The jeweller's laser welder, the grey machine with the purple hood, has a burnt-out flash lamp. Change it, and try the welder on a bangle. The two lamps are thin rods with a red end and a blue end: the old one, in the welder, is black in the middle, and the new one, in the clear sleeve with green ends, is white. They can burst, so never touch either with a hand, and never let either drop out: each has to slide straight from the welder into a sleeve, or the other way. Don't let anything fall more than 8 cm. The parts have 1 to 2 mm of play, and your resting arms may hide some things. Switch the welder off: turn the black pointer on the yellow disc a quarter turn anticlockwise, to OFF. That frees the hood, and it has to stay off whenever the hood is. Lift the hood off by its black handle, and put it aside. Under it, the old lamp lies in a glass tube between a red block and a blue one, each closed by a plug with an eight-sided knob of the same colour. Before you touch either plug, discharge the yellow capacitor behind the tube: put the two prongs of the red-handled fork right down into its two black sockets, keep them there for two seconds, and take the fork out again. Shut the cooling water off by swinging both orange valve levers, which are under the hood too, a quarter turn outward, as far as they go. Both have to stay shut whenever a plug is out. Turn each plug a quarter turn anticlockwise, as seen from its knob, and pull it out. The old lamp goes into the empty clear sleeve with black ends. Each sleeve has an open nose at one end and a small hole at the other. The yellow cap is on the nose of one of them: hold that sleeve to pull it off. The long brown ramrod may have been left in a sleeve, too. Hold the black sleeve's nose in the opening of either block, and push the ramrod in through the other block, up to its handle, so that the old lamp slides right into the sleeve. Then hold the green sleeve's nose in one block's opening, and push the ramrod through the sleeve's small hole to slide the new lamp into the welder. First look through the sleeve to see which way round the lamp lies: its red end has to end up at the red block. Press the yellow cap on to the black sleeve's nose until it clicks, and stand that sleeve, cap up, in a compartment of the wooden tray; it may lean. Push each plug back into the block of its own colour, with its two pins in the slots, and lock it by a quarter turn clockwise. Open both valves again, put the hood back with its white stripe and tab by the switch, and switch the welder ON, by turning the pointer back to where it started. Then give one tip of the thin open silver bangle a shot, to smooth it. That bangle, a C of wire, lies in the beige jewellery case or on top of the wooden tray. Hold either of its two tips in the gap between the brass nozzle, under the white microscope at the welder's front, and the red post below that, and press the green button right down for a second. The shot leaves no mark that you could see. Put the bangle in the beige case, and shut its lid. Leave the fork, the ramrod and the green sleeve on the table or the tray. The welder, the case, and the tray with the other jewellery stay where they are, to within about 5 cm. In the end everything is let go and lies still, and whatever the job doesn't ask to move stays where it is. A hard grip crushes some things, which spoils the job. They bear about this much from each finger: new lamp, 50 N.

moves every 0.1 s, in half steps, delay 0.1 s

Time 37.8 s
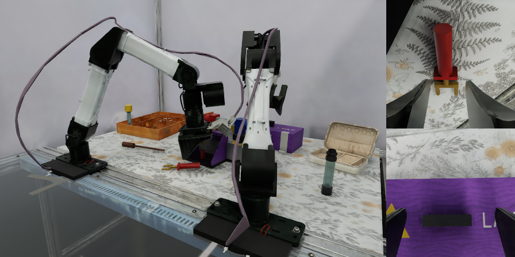C515 R580555519557550566575501434092 L495578447511599500488501401038

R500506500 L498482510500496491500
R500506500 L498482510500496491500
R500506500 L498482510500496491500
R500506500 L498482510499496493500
